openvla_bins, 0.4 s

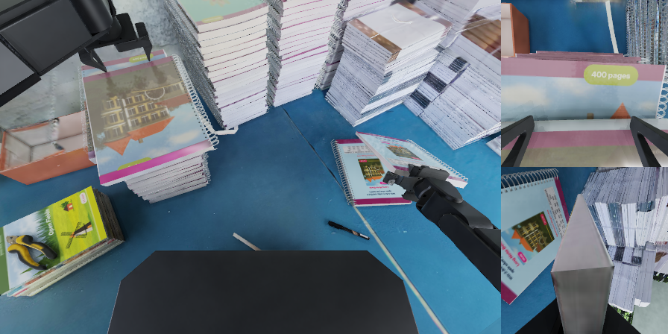R 468 7 652, 18 -49 85, 17 -84 -52, 18. L -302 -256 539, -10 26 96, 92 -35 19, 100. Base. Camera 784, 0 -49 -87

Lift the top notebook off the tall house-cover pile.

112 128 158 138 151 96 0 129 127 94 167 127 128 160 128 128 127
